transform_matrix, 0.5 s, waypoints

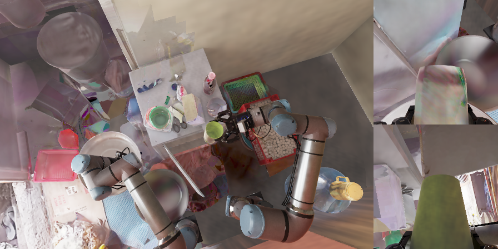R 446 -41 755, 6 95 -32, -99 10 11, 76. L 447 399 533, -9 -36 -93, -90 44 -9, 64. Camera 266 142 1705, 25 -9 -96, -31 -95 0
right matrix: -0.134 -0.989 0.060 0.446 -0.310 0.099 0.946 -0.041 -0.941 0.109 -0.320 0.755; gripper: 0.076
left matrix: -0.438 -0.895 -0.085 0.447 -0.824 0.437 -0.360 0.399 0.360 -0.087 -0.929 0.533; gripper: 0.064

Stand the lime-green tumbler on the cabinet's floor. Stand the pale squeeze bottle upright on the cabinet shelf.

right matrix: -0.138 -0.984 -0.113 0.368 -0.294 -0.068 0.953 0.036 -0.946 0.165 -0.280 0.594; gripper: 0.037
left matrix: -0.839 -0.482 -0.251 0.351 -0.380 0.850 -0.364 0.273 0.390 -0.210 -0.897 0.630; gripper: 0.024
